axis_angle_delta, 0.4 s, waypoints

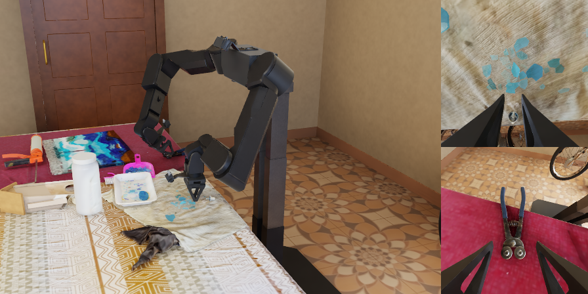R 332 -381 41, -67 -20 -71, -29 96 0, 74. L 361 104 29, 0 -1 -100, -12 -99 0, 29. Base. Camera 852 1621 805, -34 -87 -34, -93 36 0

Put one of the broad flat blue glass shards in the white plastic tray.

right position: 0.0 0.0 0.0; gripper: 7.5
left position: -0.1 0.3 -0.2; rotation: 0.09 0.48 0.87 0.8; gripper: 3.0
base: 0.0 0.0 0.0
